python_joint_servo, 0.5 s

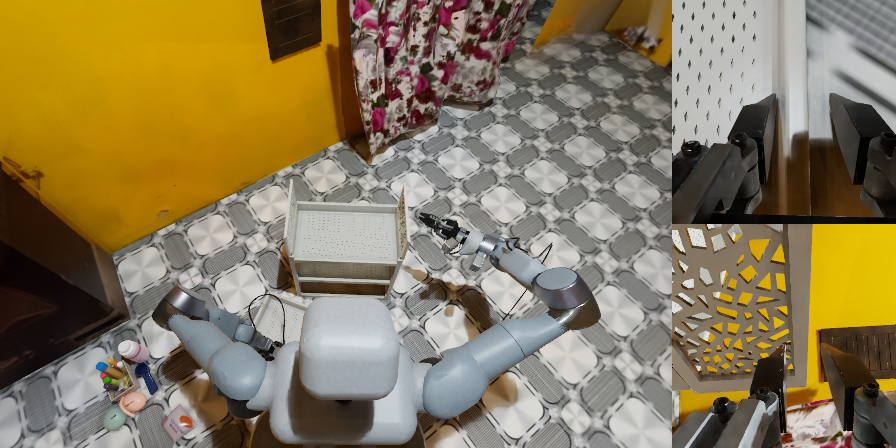R joints 58 33 -141 80 -20 37 68, 557 -281 549, 53 85 0, 1 0 100, 23. L joints 3 -42 111 -80 -19 -21 11, 174 204 17, -20 -53 -82, -94 35 0, 31. Camera -104 22 1591, 52 -1 -86, 1 -100 1
right.servo_j([1.019, 0.571, -2.466, 1.402, -0.357, 0.651, 1.178])
right.gripper.move(0.023)
left.servo_j([0.060, -0.738, 1.942, -1.391, -0.332, -0.359, 0.197])
left.gripper.move(0.031)

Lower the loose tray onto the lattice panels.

right.gripper.move(0.025)
left.servo_j([0.060, -0.740, 1.941, -1.389, -0.346, -0.359, 0.203])
left.gripper.move(0.000)
